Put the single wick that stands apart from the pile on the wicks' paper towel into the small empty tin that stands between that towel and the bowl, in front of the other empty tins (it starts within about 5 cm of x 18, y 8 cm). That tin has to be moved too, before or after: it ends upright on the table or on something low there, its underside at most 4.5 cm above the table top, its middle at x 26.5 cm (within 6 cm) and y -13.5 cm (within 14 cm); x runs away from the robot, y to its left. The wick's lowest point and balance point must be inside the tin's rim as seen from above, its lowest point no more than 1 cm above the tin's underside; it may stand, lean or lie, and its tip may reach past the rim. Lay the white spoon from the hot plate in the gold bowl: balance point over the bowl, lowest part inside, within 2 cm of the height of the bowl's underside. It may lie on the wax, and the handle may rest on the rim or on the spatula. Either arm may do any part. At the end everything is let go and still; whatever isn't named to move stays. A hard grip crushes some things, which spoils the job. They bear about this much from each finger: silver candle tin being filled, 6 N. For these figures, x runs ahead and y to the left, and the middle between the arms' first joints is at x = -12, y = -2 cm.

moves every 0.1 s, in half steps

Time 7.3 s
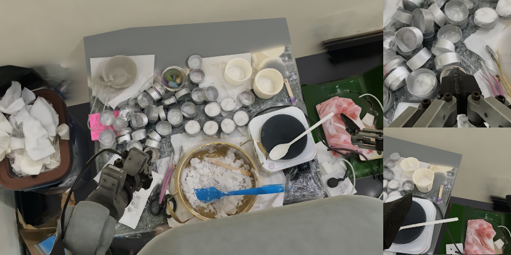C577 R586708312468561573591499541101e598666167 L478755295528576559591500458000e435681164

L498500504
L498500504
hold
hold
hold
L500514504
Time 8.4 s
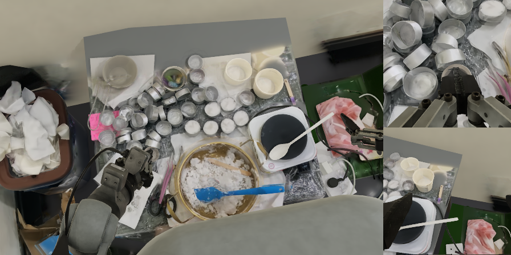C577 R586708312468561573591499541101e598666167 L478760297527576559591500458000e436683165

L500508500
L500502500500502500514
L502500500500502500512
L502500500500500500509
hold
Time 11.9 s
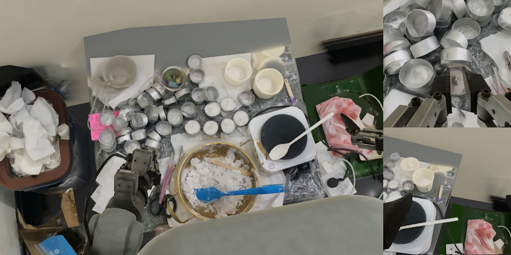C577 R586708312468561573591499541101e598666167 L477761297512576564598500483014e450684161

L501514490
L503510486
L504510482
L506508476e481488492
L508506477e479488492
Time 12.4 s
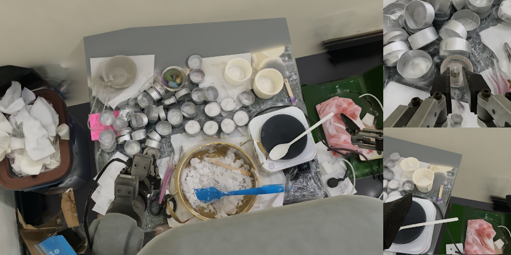C577 R586708312468561573591499541101e598666167 L477762294511576564598500483014e446682160

L512504479
L513500483
L509498487
L509498489
L506490495e482496500
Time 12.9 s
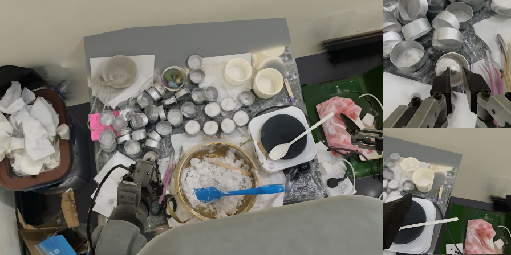C577 R586708312468561573591499541101e598666167 L479763291511576563598500483014e445681159

L506482501e480496504
L505478508500502500521
L507478513502500500521
L505486508502500500531
L506494503500500500520
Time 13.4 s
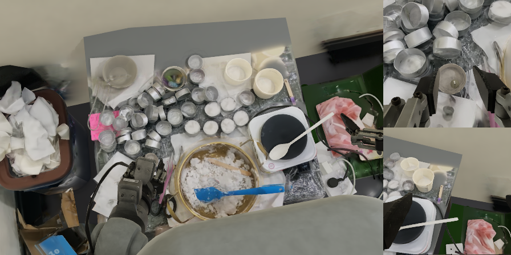C577 R586708312468561573591499541101e598666167 L479760292511577563598500482043e443681159

L502496502500500500512
L504496502
L504496502
L504496502
L502496502
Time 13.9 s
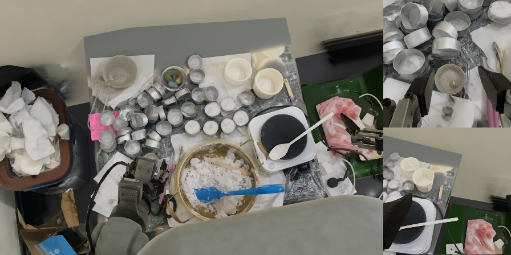C577 R586708312468561573591499541101e598666167 L479759293511577563598500483050e443681159

hold
hold
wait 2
L494502499500492500500
L488506499500482500500
L492512497500486500500
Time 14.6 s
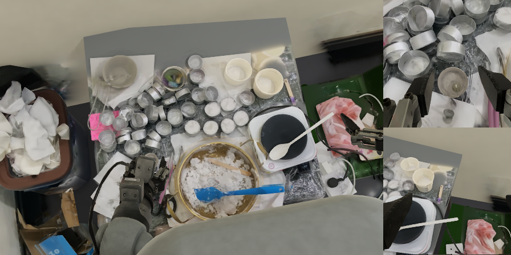C577 R586708312468561573591499541101e598666167 L479759294508576565599500488050e447681159

L497520494e490502505
L495526492e473500510
L497524494
L499522494
L499522494
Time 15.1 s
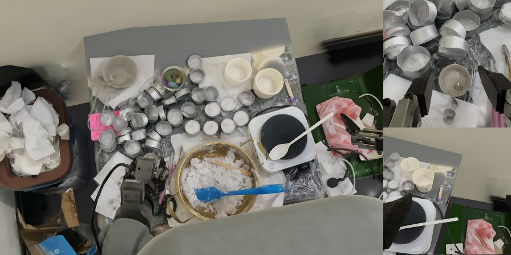C577 R586708312468561573591499541101e598666167 L478761294506576565600500491050e445682160

L499518494496500500495
L499512494498500500495e488500505
L499508494498500500495e488500503
L499510494498500500495
L498510496498500500495
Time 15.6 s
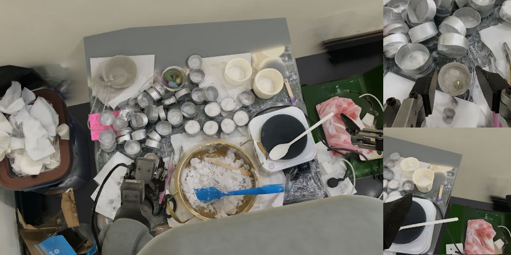C577 R586708312468561573591499541101e598666167 L478762293506576565600500491044e444682160

L498508496498500500495
L498506496498500500495
L498504496498500500495
L498504498500500500495
L498502500500500500495
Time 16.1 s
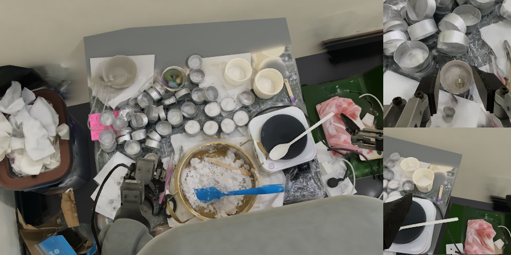C577 R586708312468561573591499541101e598666167 L478763293506576565600500491037e443682160

L498502498500500500495
L498502498500500500495
L500502498500500500509
hold
hold
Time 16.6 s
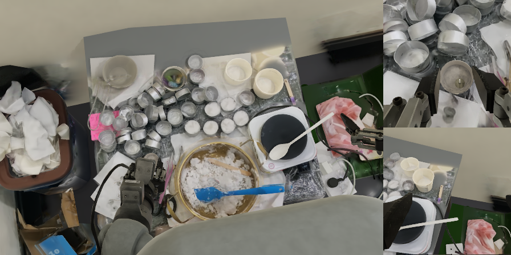C577 R586708312468561573591499541101e598666167 L478763293506576565600500491036e443682160

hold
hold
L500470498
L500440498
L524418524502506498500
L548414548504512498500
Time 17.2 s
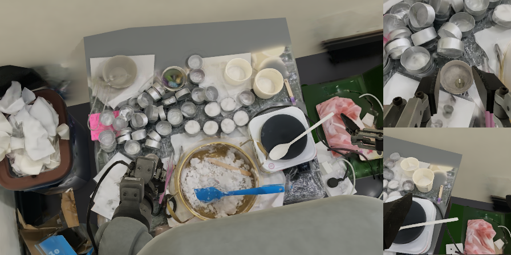C577 R586708312468561573591499541101e598666167 L479757292506578562599500489036e443681160

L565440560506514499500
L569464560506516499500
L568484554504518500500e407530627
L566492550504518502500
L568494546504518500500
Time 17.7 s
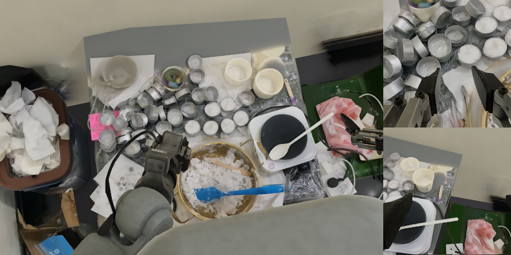C577 R586708312468561573591499541101e598666167 L496750305516577562597500476035e426689186

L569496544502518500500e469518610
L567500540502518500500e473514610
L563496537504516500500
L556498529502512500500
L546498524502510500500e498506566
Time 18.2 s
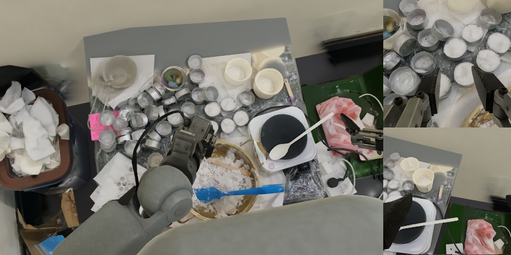C577 R586708312468561573591499541101e598666167 L511751312524577560593499464035e424693206

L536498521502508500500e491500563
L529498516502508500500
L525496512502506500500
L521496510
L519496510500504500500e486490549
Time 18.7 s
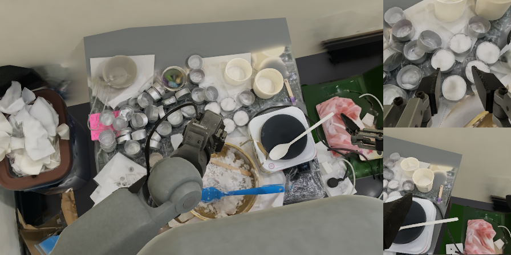C577 R586708312468561573591499541101e598666167 L517752315526577558592499460035e423693215

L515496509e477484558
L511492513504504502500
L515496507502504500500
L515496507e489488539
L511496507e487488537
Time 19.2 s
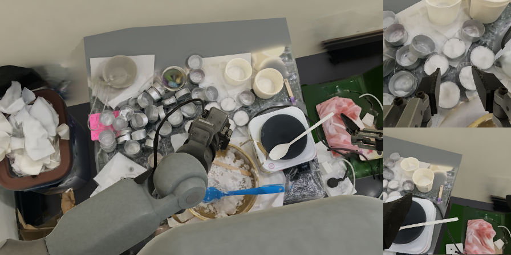C577 R586708312468561573591499541101e598666167 L519752316527577558591499459035e420691224

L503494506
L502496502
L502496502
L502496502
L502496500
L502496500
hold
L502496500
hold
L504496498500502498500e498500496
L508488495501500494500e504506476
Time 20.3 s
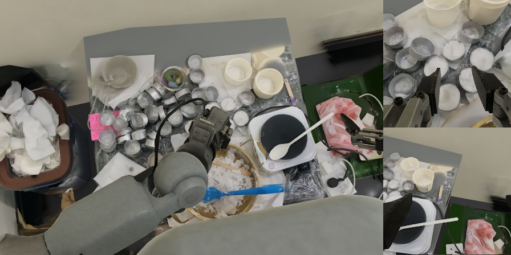C577 R586708312468561573591499541101e598666167 L520751317528576558591499458035e420690224

L509480491503496488500e512514449
L509474483504492482500e521518419
L500474478502490480500e529518396
L482474476502486482500e534512378
L454480472501484486500e538500365
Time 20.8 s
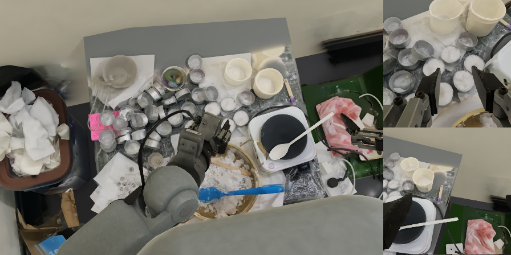C577 R586708312468561573591499541101e598666167 L519746314533571563593490464035e425694206

L433490462501482490500e538486355
L410502454500480498500e541472353
L397510441498482504500e540458357
L385516432495484508500e538446365
L382520426493486513500e534438380
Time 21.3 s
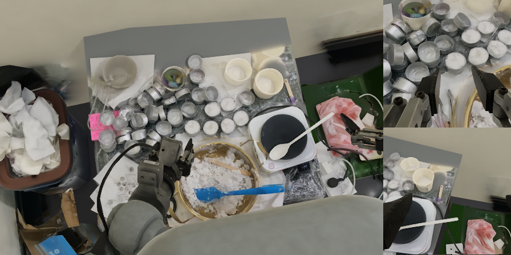C577 R586708312468561573591499541101e598666167 L495747300522571567597491477035e435685170

L390520422491490515500e531438398
L408516428491492513500e525442418
L427512442493494511500e517452441
L457506462495498508500e511470465
L483502485e507488485
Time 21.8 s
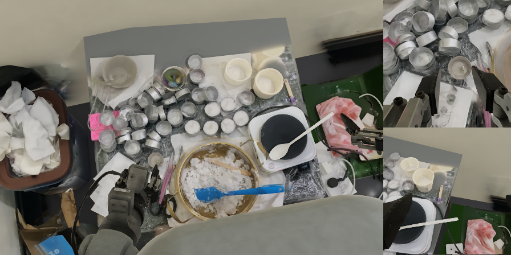C577 R586708312468561573591499541101e598666167 L477750287512576564598500482035e439674154

L496498498
hold
hold
hold
L505512508500496500514
L510528519500492500512
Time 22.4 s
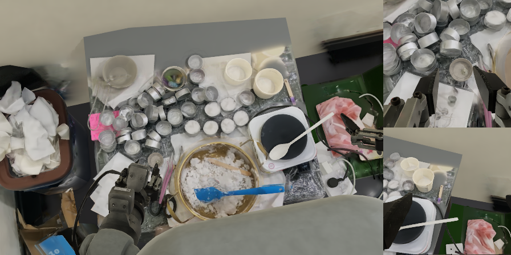C577 R586708312468561573591499541101e598666167 L477750288511576564599500484042e441675154

L516540521498490500509
L514540519498490502500
L513532513498494500500e504522522
L509530507e486514521
L504528504500498502500
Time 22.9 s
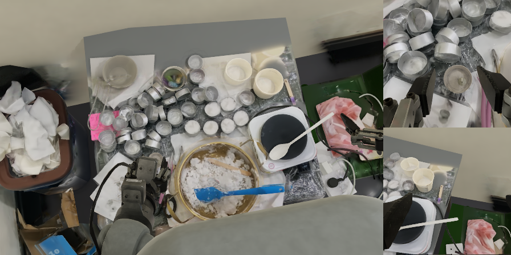C577 R586708312468561573591499541101e598666167 L480757293507576565600500490047e446681159

L504526502
L504520498e485506513
L500516500e475504514
L502518498
L502522496
